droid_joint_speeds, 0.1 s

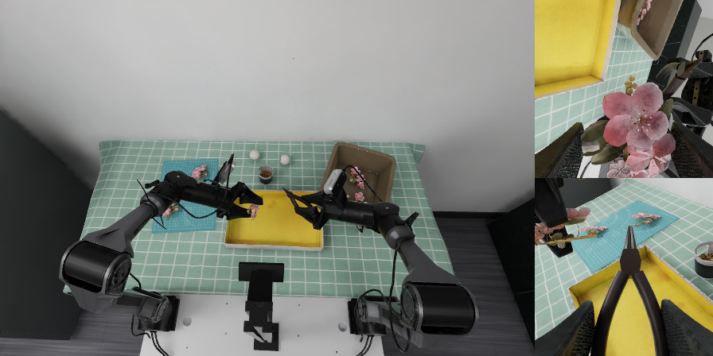R joints 1 77 -34 83 58 -107, 262 -111 202, 35 84 -42, 85 -47 -24, 46. L joints -16 88 -53 -72 63 11, 248 29 208, 0 -86 -52, 21 -51 84, 59. Camera -91 -25 926, 52 2 -86, 2 -100 -1

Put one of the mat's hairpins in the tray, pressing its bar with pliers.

[-0.17, 0.00, -0.08, -0.06, 0.04, 0.09, 0.70, -0.29, -0.20, -0.05, 0.79, -0.11, -0.70, 0.54]
